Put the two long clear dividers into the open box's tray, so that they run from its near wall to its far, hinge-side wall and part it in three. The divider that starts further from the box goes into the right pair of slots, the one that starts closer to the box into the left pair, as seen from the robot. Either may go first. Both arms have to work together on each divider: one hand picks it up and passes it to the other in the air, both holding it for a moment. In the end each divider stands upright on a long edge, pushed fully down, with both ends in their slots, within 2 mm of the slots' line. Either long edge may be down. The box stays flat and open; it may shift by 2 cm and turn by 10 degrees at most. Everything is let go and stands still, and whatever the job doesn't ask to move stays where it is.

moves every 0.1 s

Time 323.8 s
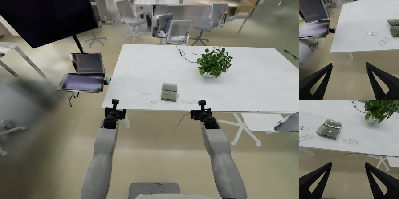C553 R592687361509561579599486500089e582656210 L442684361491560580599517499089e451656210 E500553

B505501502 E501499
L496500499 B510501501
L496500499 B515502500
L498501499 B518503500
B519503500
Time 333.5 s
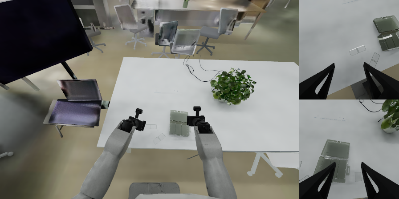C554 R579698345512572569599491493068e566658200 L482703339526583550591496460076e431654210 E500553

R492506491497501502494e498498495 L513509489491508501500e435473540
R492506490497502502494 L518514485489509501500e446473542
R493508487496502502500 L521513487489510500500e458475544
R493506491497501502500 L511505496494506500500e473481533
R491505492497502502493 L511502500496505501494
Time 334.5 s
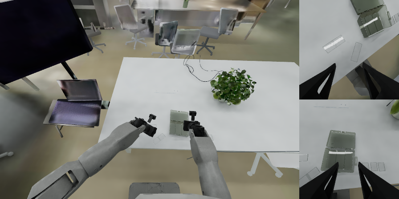C554 R572705337511579560599495488050e561657196 L503713326537591518578479441070e411641238 E500553

R493507488496502502500 L526507493492508498500
R487509485495502503494e495498493 L524507494490509498494e502480544
R485510484495503503494e495498493 L523506498489511498494e506475552
R486509484495502503492 L523510505495512506500e515473558
R489509486495502502495 L523514507500511513500e524474559
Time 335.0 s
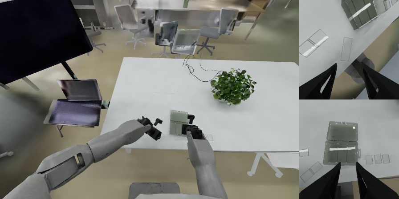C554 R568710330511584553599498484039e558657193 L512721320537593498569471434064e414635255 E500553

R491504491497502502500 L521508509502508511500e523478548
R493502495e508499497 L522510507502509513500e529479546
R496502495499501501500e515499497 L518509509503508514500e531480543
R502502495 L513505513504506511500
R504501497499501499500 L512500513504505508500
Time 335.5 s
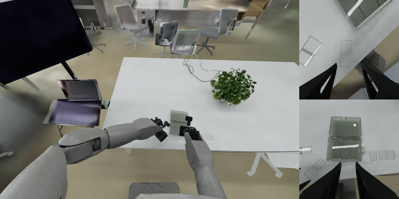C554 R564712327509586550598499483038e560657192 L520728320517599498564487425064e426627272 E500553

R501500498 L508503508503505507500e521486522
R499500498e514499500 L504505504502505508500
R498500499e518499500 L505502508502503506500
R501499500 L505501507501502505500
R505499500499500500500 L505501506501503505500
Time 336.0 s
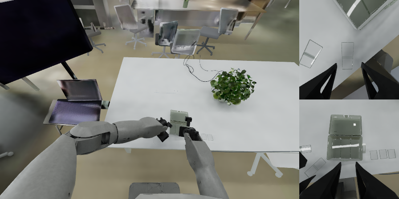C554 R564713327509586549598500482038e563657192 L520732321505600499561496421064e434623279 E500553

R502499499 L507500507502504505500
R500499499e513499500 L506501505502503505500
Re513499500 L504499502501502503500
R502499500 L503497503
R503499500 L501497503
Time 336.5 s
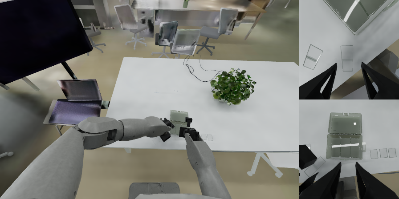C554 R564713326509587548598500482038e567657192 L523733322500600501558500418064e439621283 E500553

R501499500 L500498502
L499498501
L499498501
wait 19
L500502501
L501504502500499499500
L502505502
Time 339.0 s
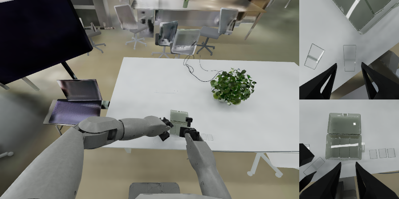C554 R564713326509587548598500482038e567657192 L521734324499600500559501419064e440621283 E500553

L504505500e505507494
L506505500e507508493
L504507495
L505506497
L504506500
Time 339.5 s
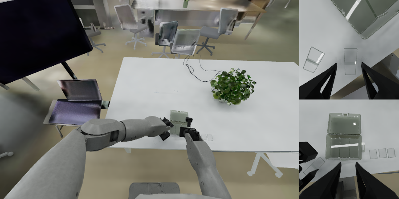C554 R564713326509587548598500482038e567657192 L522736325500600501559501419064e442623282 E500553

L504505500
L504505499e506508492
L505506499500499499500e506510490
L503509495
L503508495
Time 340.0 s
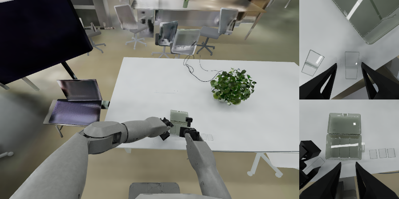C554 R564713326509587548598500482038e567657192 L522739326500600501560501420064e444625280 E500553

L503507496
L503505497
L503505498
L503505498e505507492
L503505498e505508491
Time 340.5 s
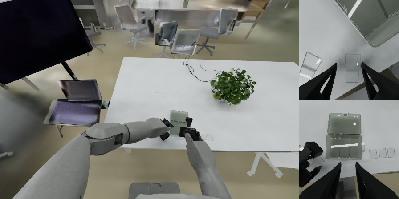C554 R564713326509587548598500482038e567657192 L522742327500600502559502420064e446627279 E500553

L503508493
L502506494
L502505497
L503505497
L500500500
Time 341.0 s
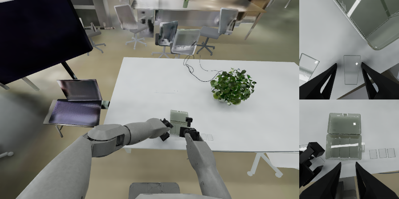C554 R564713326509587548598500482038e567657192 L523743326500600500560500420064e447628277 E500553

hold
hold
hold
hold
L501499499
hold
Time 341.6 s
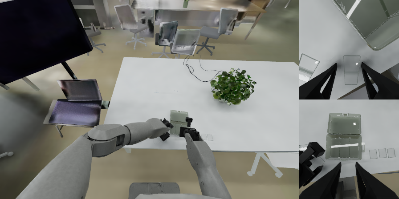C554 R564713326509587548598500482038e567657192 L523743326500600500559500420064e447628277 E500553

hold
hold
L499501499
hold
L500500499499499501467
L498501500499499501467
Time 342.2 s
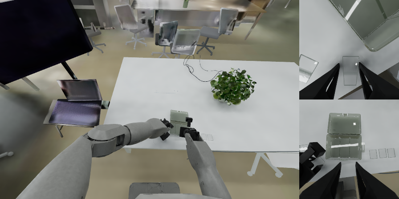C554 R564713326509587548598500482038e567657192 L523743326501600500560500420045e447628277 E500553

L497501500500500501482
L499500498500500500493
L499499499500500500493
L498499499500500500493
hold
L500501499
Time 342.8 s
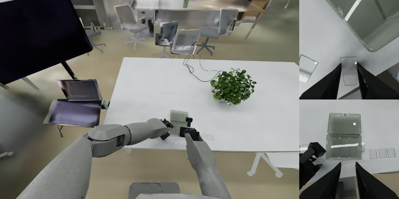C554 R564713326509587548598500482038e567657192 L524743326501600500560500420039e447628277 E500553

L499502500
hold
L500500500
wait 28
R497498500500500501500 L498487501502500496490
R495497499501500503500 L498474501504500493490
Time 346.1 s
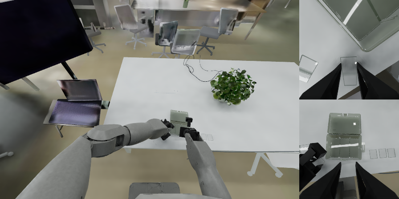C554 R564713326509587549598500482038e567657191 L526741324504600502558499419039e445628277 E500553

R489496498502499505500 L493465501504499491490
R485494498502498507500e516498495 L485463510505497492490
R487496497502498506500e521497496 L484467511505497493490
R486495496503496508500 L489475509500493491490
R484493496503496510500 L493482506496489488490
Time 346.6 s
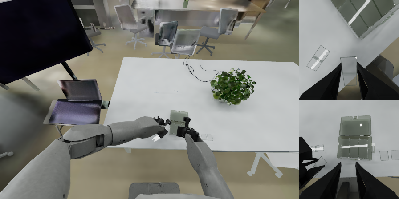C554 R555710326494585553598515486038e572657190 L521727327519598507564493424039e427625275 E500553

R476492494504496513500 L493485506495488488490
R475492494504496513500e519496492 L493488500494488488490
R474493493503496513495e523496494 L492488500494488488490
R478493494504495511495 L489489501494488488490e478492495
R480492496504496512500 L488488503494488488490e477489497
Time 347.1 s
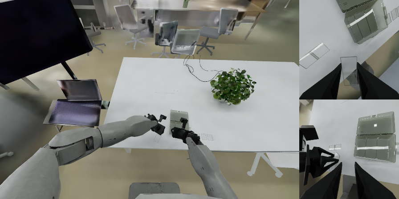C554 R541706325470576558592539496033e578656187 L520722327540592503575469442039e418625270 E500553

R476492494504496513500 L488482509495488488490
R475493494504496513500e514496497 L489479513495487488490
R473494493503496512500e515496498 L490481510495488488490
R478494494503496511500 L490486505495489489490
R484493498503497509500 L491489501495490490490
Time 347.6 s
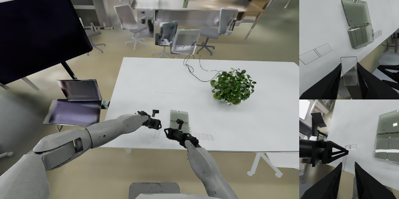C554 R527701323450562561580559506033e582655186 L516712334557582507577450461039e409624266 E500553

R486496497502497508500 L492493499496493492490e488495495
R489498497502498506500 L493491502496493492490e489494497
R489499497501499505500 L494488506497493493490
R491498497501499504500 L495485509498493493490
R493499498501499503500e507498501 L496488506498495494490
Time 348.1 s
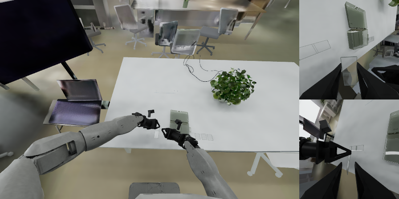C554 R522699323443554562574567510033e583655186 L514710334566575509574438474039e405623263 E500553

R495500497500499502500e508498502 L496491503498495495490
R497501497500499501500 L496492502498495495490
L496493501498496495490
R499499500500499501500 L497495501498497496490
R498499499500499502500 L498495502499498498490
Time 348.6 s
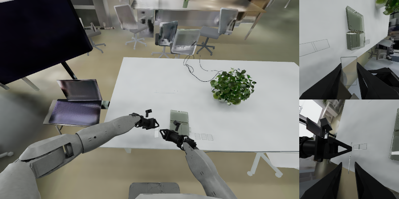C554 R519699321440552561571569511033e584654185 L513708334570571510571433481039e403624261 E500553

L499494503
L499494503
L499495502
L500495502
L500495502
L500496502
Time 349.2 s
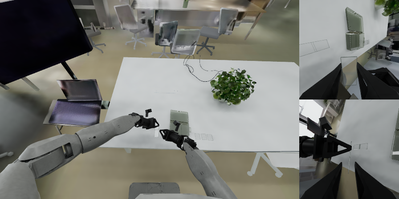C554 R519699321439552560571570512033e584654186 L513708334570570511571432482039e402624261 E500553

L499497502
L499498501
hold
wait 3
R496503501498502500500
R493508501495505501500
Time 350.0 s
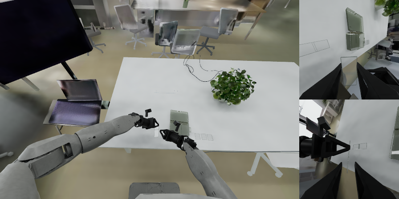C554 R520701321441553560572569509033e583655186 L512707334570570511571432482039e402623261 E500553

R490510501495505501494
R485506501497503502494
R490505501
R493503501499501501500
R494502502500501501491
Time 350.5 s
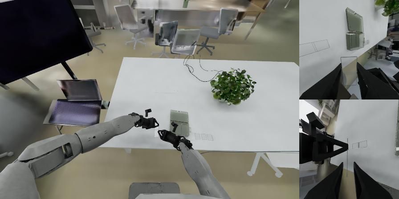C554 R516705322443555561570571503026e577656186 L512707334570570511571432482039e402623261 E500553

R494503502500501500491
R493503501500500500495
R491502501
R494501501
R497500501500500499482
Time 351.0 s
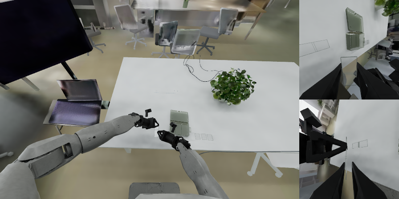C554 R514707322442554561570572502012e576656187 L512707334570570511571432482039e402623261 E500553

R498498501500500499482
R499499501500500499494
hold
hold
hold
hold
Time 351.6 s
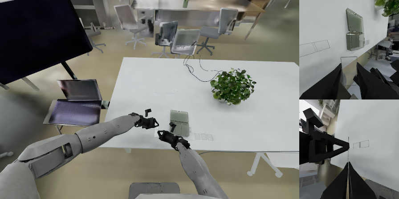C554 R513706322442554561570572503001e576656187 L512707334570570511571432482039e402623261 E500553

hold
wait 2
L501499500500500500526
L501499500500500500526
L500499500500500500518
R498494500
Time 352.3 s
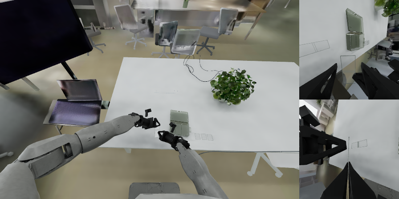C554 R514708322443556561571570502001e576656187 L512707334570570511571432482063e402623260 E500553

R498495500
R499497500
R499498500
R505501501 L490490499
R511503503 L481481497
R512503504499501497499 L477486501501505503500
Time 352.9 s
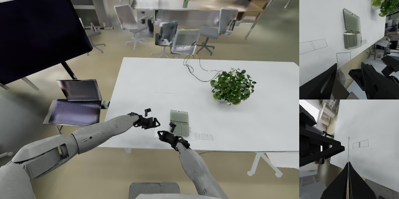C554 R514708322443555561570571502001e576656187 L510703333571569510570431481063e399622260 E500553

R515502506498502494499 L477497506503510506500
R514499508498501492499 L488500509505513507500
R514499508498501491499 L498500506505515507500
R515497510499502490499 L504501504504517507500
R516496511498502490499 L505501505504517507500
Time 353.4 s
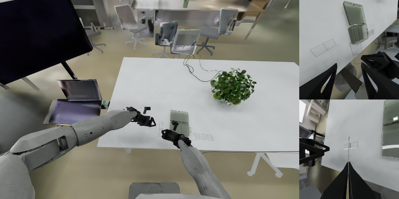C554 R522710325454566559581559496001e576656190 L504705335563578498570442458063e400616267 E500553

R515496510498501490499 L503501508505516508500e513482528
R516495511498501490499 L502502509505516507500e514481528
R515496511498502490499 L502502511506517508500
R516497511498502490499e509499514 L503503512506516508500
R514496511498502491499e512499515 L505502510505516507500
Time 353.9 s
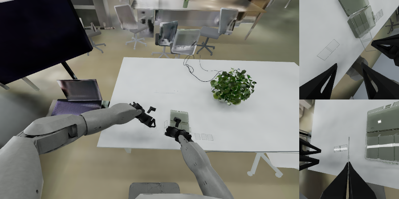C554 R531711329469577556590543491001e577657194 L504709336550586488561455435063e407610278 E500553

R514496511498501491499 L505503509505516507500
R518497510498501490499 L503505508505516508500
R516497510498501490499 L504505508505517507500e522500512
R516498510498502490499 L505505508505517507500e522503509
R515498510498502490499e510498517 L505507505504515507500
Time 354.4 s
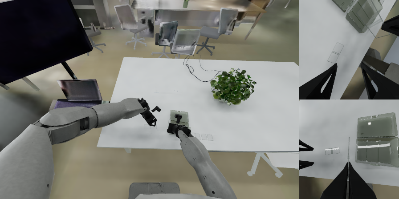C554 R539710333485583554596526486001e579657200 L504712340534593483544469416063e417607286 E500553

R516499510498502490499e513497518 L504509500503516508500
R515497511498500490499 L504506505504517508500e521500508
R519498510497502489499 L505502510505517507500e520503505
R515498510497502490499 L505504508505515506500
R511500508498502490499e498499513 L504507501504516507500
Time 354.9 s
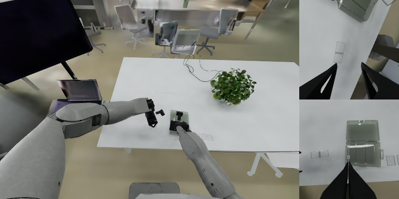C554 R547710337503587549598507483001e581656207 L504717341515597482521479404063e427607290 E500553

R508500506498501490499e496499512 L503506504505516507500
R510509506499500494499 L505504506505517507500e519504503
R514518505 L505502508505518508500e519507500
R512519502 L506515508506510504500
R510514500 L506525503505504501500
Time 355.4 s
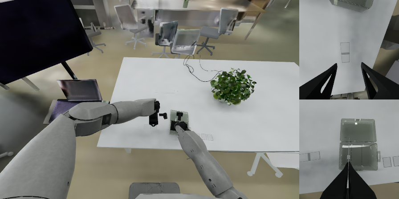C554 R551717338508588548598500482001e581656211 L506721346500599490499490401063e436609291 E500553

R505508501 L503528501505501500500
R502506501 L502523500504500501500e509526482
R502504501 L501515502503500501500e506525482
R502503501 L501515497501499500500
R503501502 L500514494501500500500
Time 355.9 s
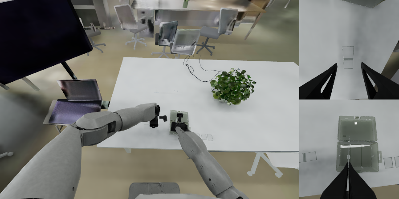C554 R552720338508588548598500482001e582656211 L506730347500600496499496400063e440618285 E500553

R502500502 L501509500
R502500501 L501508501503501500500e504514488
R501501501 L501507503503500500500e505515486
R501502500 L501511495501499500500
R502501500 L498512494
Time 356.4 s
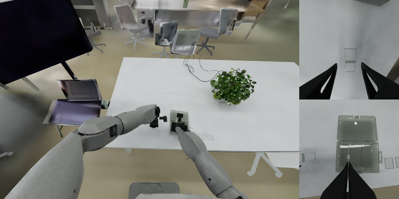C554 R552721338508588548598500482001e582656211 L507733348500600500499500400063e441623282 E500553

R502500501 L500507497
R502499501 L502501500
L502499501
L501499502
R501498501
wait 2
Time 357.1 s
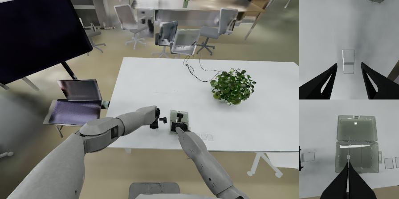C554 R553721338509587548598500482001e583656211 L507735347500600499499499400063e442624281 E500553

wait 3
R502500499
R505502498
R507502496
R507503495
R503504497
